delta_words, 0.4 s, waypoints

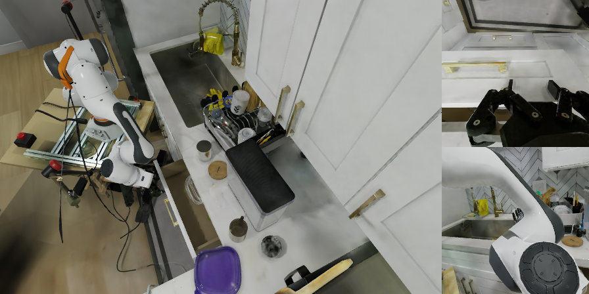R -303 1184 576, 40 89 21, -42 -2 91, 70. Camera 1092, 0 83 56, 100 1 0

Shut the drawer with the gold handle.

R right 71 up 1 away 28 tipaway 4 tipright 10 close 1
